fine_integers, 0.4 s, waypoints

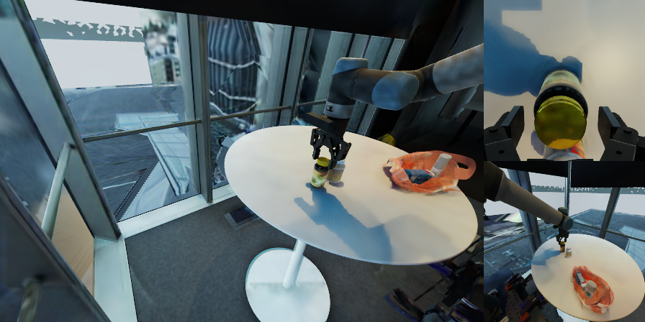R 622 40 106, 0 0 -100, 99 -12 0, 60. Camera 295 580 430, 72 -47 -51, -53 -85 4
62174,4043,10579,-23464,-20857,58,6002

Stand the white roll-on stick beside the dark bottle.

62146,3999,13580,-23464,-20864,56,6007
